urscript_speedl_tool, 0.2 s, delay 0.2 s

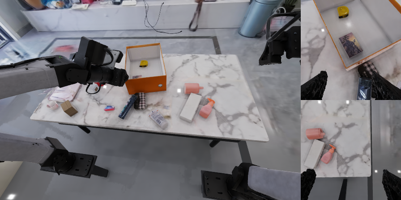R 326 245 277, 8 89 45, 99 -1 -16, 94. L -165 392 414, 29 72 63, 92 -2 -40, 64. Camera 552, -7 81 58, 100 8 0

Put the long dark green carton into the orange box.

speedl(in_tool([0.000, 0.000, 0.000, 0.00, 0.00, 0.00]), a=5) # right
rq_move(0) # right
speedl(in_tool([-0.128, 0.038, -0.011, -0.07, -0.15, 0.11]), a=5) # left
rq_move(79) # left
